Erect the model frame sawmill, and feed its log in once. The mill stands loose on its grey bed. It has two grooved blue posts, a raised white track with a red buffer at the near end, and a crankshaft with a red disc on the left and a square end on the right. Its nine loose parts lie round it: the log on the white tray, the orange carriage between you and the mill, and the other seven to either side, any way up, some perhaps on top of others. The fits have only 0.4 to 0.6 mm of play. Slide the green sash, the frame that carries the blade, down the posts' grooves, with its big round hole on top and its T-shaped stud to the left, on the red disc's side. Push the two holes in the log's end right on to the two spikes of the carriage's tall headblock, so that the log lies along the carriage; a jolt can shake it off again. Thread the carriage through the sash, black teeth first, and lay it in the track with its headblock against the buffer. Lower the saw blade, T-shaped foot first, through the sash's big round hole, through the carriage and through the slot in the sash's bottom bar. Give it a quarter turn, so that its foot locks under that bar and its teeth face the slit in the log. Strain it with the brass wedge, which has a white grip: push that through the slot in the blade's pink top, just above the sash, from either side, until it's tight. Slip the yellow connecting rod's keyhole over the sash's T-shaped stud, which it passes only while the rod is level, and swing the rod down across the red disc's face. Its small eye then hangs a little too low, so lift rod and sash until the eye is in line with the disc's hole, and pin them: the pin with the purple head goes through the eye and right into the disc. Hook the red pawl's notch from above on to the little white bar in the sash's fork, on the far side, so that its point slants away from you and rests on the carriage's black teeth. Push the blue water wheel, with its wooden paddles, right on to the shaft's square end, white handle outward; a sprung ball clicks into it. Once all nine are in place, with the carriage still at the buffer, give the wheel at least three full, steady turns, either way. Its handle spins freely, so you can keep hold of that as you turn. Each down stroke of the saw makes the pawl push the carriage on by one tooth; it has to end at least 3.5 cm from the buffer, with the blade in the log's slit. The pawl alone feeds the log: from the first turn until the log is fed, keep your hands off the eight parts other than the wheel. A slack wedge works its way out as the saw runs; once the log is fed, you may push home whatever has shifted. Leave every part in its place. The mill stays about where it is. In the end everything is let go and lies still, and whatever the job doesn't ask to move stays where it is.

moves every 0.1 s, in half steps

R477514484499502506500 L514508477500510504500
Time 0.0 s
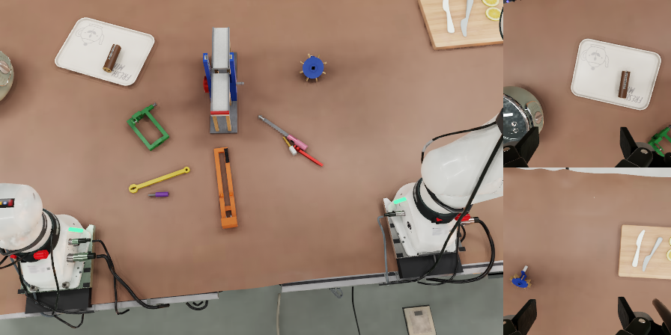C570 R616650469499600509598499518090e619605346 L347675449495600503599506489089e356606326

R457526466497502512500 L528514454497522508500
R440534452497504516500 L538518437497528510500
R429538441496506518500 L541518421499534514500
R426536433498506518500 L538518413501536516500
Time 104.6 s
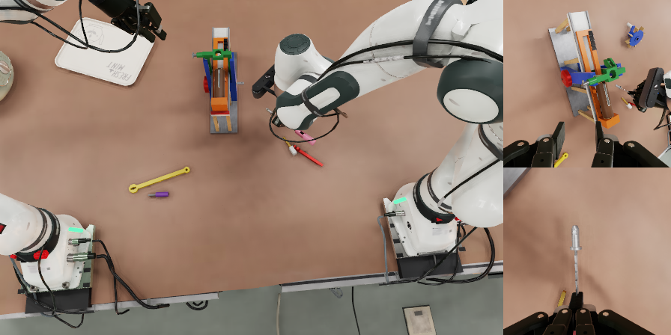C570 R526760379502600493566504575002e587608333 L441691407550587494583451475038e364599305

R537470485492520497498 L574466509506528519500
R540472483492524497498 L574466507506528519500
R540476483490524497498 L572468504508528519500
R540476479488526497498 L574468503508528521500
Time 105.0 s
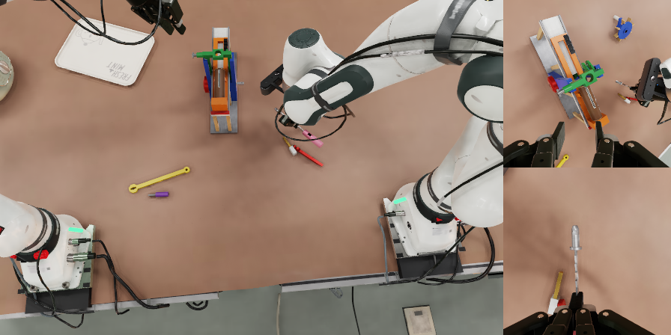C570 R532756376504599488572506569002e593605332 L454686408544590491582457462038e368601310

R538478477488528499498 L576468503510526521500
R534478479488528499498 L572468502510524521500
R534478477488528499498 L574470501510524519500
R534476475486530499498 L577470497510524521500
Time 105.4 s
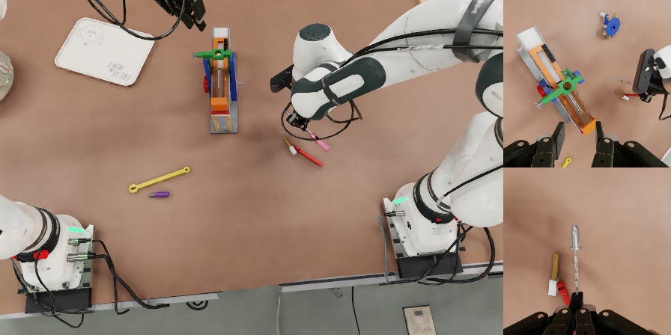C570 R537754373503598482578509562002e598604331 L465681407538592491579463451038e373602315

R530476475486530499498 L573474496510524519500
R530474475486530499498 L577474495512522519500
R530474475486532499498 L577476495514522519500
R528474474486532499498 L575478495514520519500
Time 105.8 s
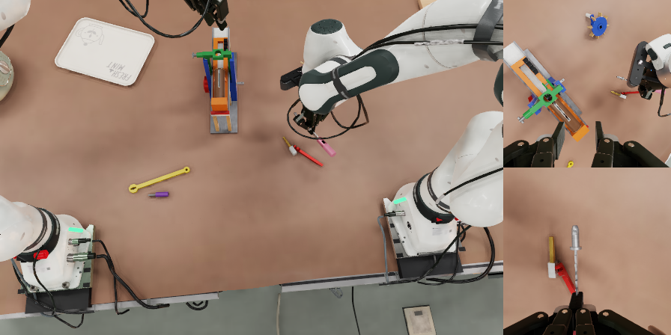C570 R543750368502596474586512550002e604602329 L480677404531595493574472439038e380606320

R529474472484534499498 L577480491516520520500
R527474470482536498498 L579484489516520520500
R525474470482536498498 L575486489516518520500
R521474472482536498498 L578490485518518520500
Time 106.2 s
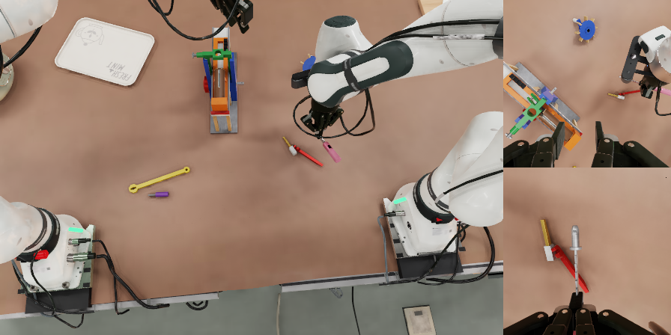C570 R548747363499594465592515537002e609601328 L493675401525597497568480430038e387610323

R518474474482536498498 L580494485518518518500
R514474475482536498498 L578496485518516518500
R510472477480538498498 L578504483519516516500
R508472477478540498498 L578510483521514516500
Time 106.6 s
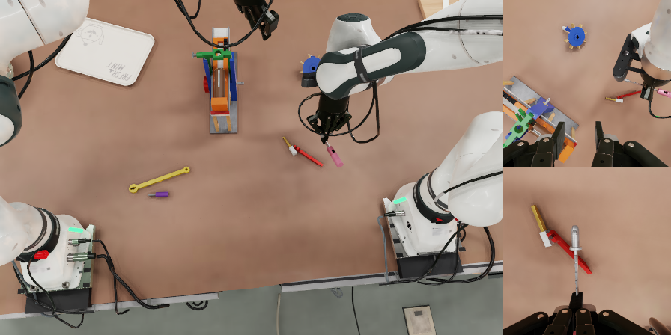C570 R551744358494590456596517521003e614600327 L506675396520598502562489422038e395615325

R504474482482536498498 L566510486519512514500
R499472484480540498498 L553526491517508514500
R496468482476544498498 L543538496515506511500
R489464485472546500498 L522530504511504509500
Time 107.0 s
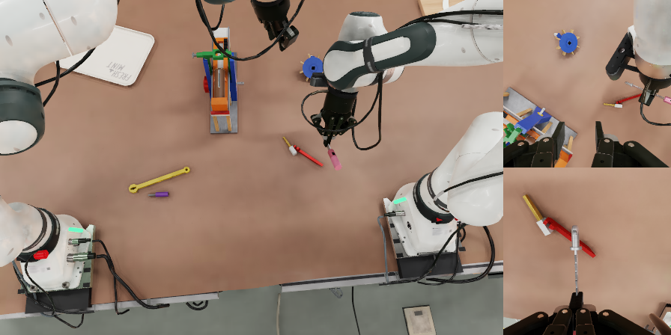C570 R551741353486584448598518503003e617600326 L515680393517598506558495419038e401619326

R485462491470548499498 L511516511509502507500
R476462500468548499498 L503500514510500505500
R469460507468548499498 L499490516512500505500
R460458519468548499498 L497488514512500505500
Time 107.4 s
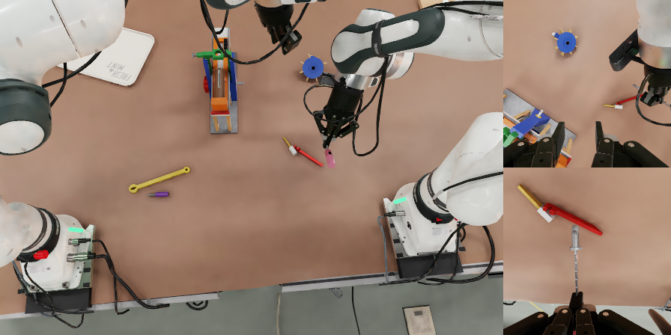C570 R549736350473574439596518480003e619600326 L516682393516598506557496418038e403621327

R453456532466548501498 L497490512510500505500
R446454547466546501498 L497494506508498505500
R443456559466544501498 L498498502504498504500
R439462575464542501498
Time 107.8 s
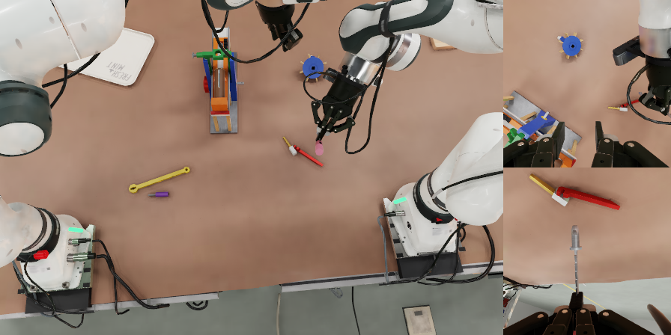C570 R542727352457562434589517457003e619600328 L516681394515598510558499418038e403621326

R436466587464542501498 L496502502
R437472599464538501498 L494502503
R438476605466536501498 L496502502
R449486594472528500498
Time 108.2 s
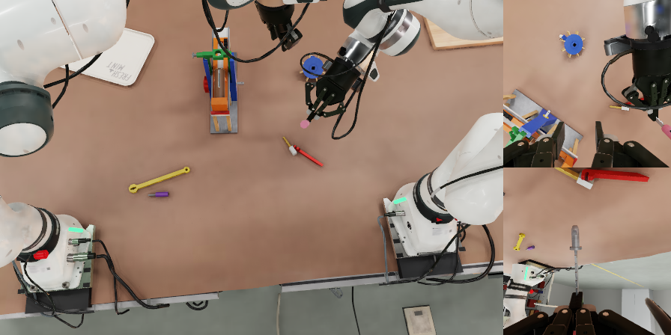C570 R534720360443549434580513441003e614601332 L516681395514599510558500419038e404621326

R453490596474524500498
R453488598474524502498
R455486600474524502498
R458488609476522504498
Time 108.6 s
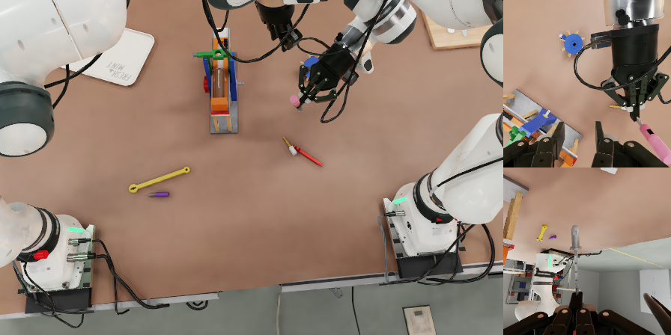C570 R527714371432536436571509430003e606604338 L516681394514599510558500419038e404621326

R462490611476522504498
R469498596480516502498
R474502590482514500498
R475506582482512500498
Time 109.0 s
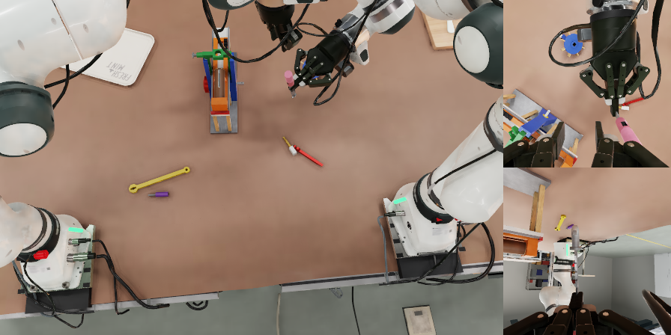C570 R524711381426528439565507424003e601607344 L516681394514599510558500419038e404621326

R477504578484512501498
R482510565486508499498e468532545
R485512559488508497498
R483512553488506497498
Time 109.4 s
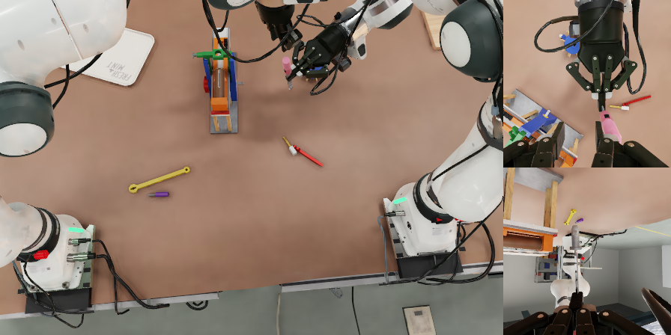C570 R522709388422522441561505421003e598609348 L516681394514599510558500419038e404621326

R484510549488506497498
R484510545488506497498
R484512545490506497498
R484512545490504497498
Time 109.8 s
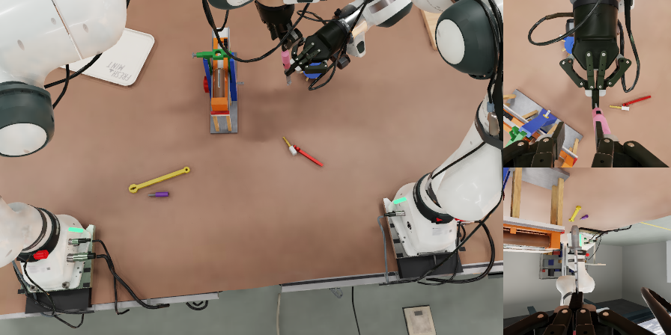C570 R521708392421519443559504420003e597611350 L516681395514599510558500419038e404621326

R484510545490504497498
R484510541490504497498
R487512535490504495498
R487512529490502495498
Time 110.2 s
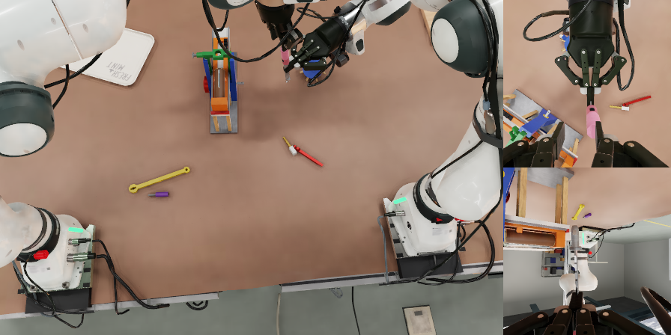C570 R520707394420518443558504419003e596612352 L516681395514599510558500419038e404621326

R488512525490502495498
R488512525492502495498
R490514525492502495498
R490514521494502495498
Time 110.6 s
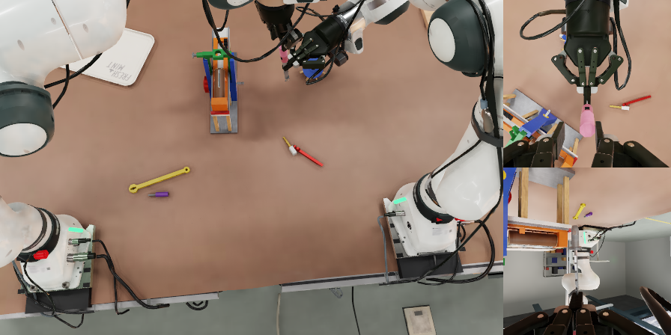C570 R519707396419517443558501418003e595612353 L516681394514599510558500419038e404621326

R495514516
R497512508
R500506502
hold
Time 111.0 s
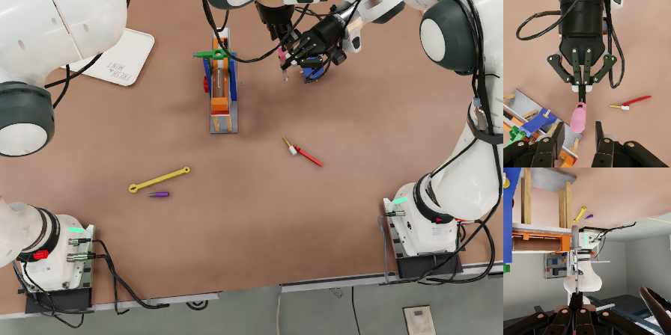C570 R519710397420518443558499418003e593614354 L516681394514599510558500419038e404621326

R502496496
R502494496
R502494496
R502494496
R502494496
R502494496
R502494496
R502496496
R502498496
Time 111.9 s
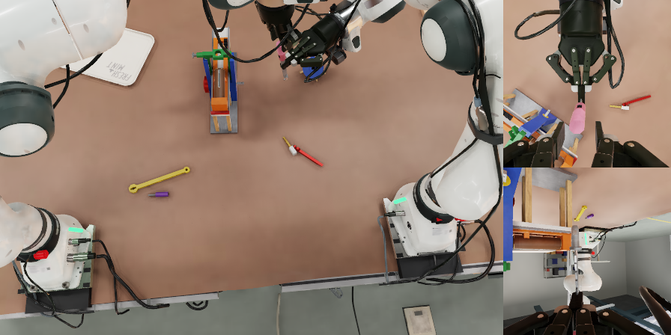C570 R519709398420518443558500418003e594614354 L516681394514599510558500419038e404621326

R502502496
R504504496
R502504496
R502502498
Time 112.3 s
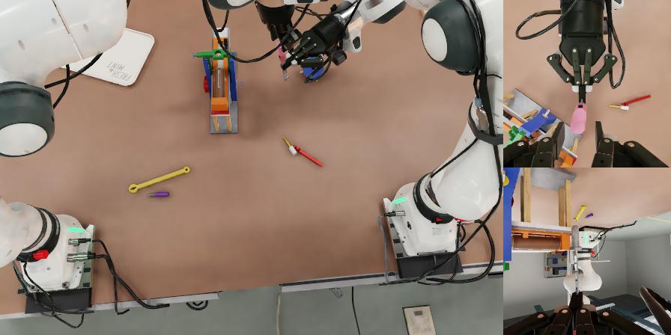C570 R519709397419517443557500418003e594614354 L516681394514599509558500419038e404621326

hold
hold
hold
hold
hold
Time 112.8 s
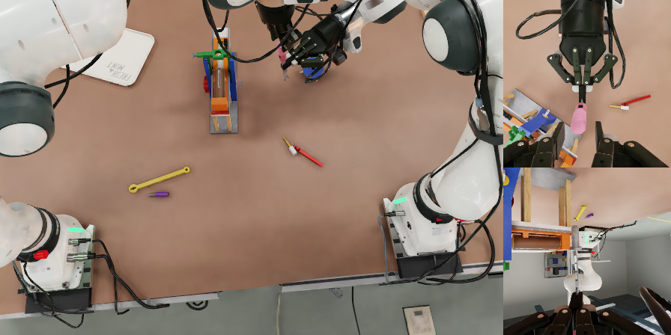C570 R519709397419518444557500418003e594614354 L516681394514599509558500419038e404621326

hold
hold
L500516504504502498500
L499532508504502496500
L497534508
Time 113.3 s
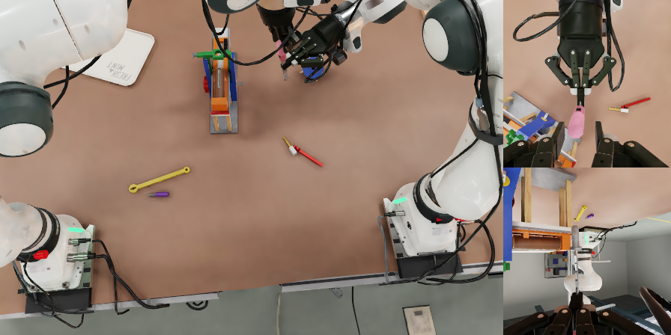C570 R519709397419518444557500418003e594614354 L517683394515598510558500418038e403621326

L493534507
L493528509
L495524510
L495520510
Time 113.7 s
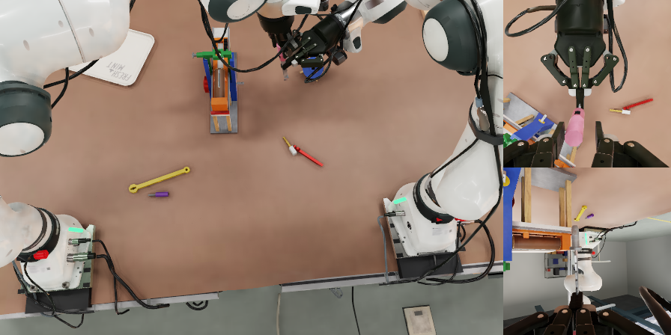C570 R519709397419518444557500418003e594614354 L517688394516598510558500418038e403620326

L497520510
L497518512
L499520512
L499520514
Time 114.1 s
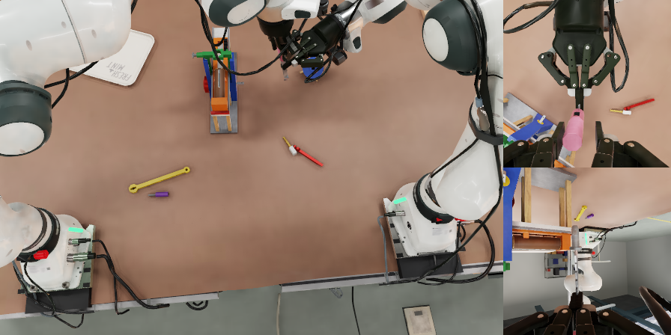C570 R519709397419518444557500418003e594614354 L517690394516598510557499418038e403620326

L501516512
L501512512
L501506514
L501504514
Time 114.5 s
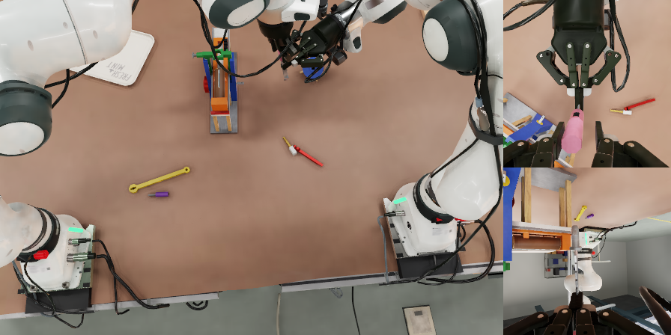C570 R519709397419518444557500418003e594614354 L517692394516598510557499418038e403620326

L501504514
L501504514
L501504512
L501504510
L503504508
